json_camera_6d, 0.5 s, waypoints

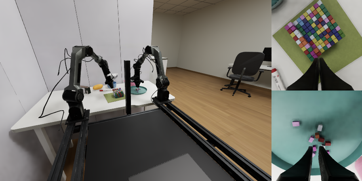R 20 -45 1111, 4 89 45, -72 -29 63, 10. L -224 -32 957, 25 89 37, -12 41 -90, 0. Camera 442, 0 -92 -39
{"right": {"position": [0.020, -0.045, 1.111], "rotation": [-0.694, 0.348, -0.630, -0.718, -0.286, 0.634], "gripper": 0.010}, "left": {"position": [-0.224, -0.032, 0.957], "rotation": [0.960, -0.181, -0.213, -0.123, 0.412, -0.903], "gripper": 0.000}}

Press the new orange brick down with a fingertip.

{"right": {"position": [0.025, -0.031, 1.118], "rotation": [-0.773, 0.249, -0.584, -0.634, -0.283, 0.719], "gripper": 0.011}, "left": {"position": [-0.224, -0.032, 0.957], "rotation": [0.960, -0.181, -0.213, -0.122, 0.413, -0.903], "gripper": 0.000}}
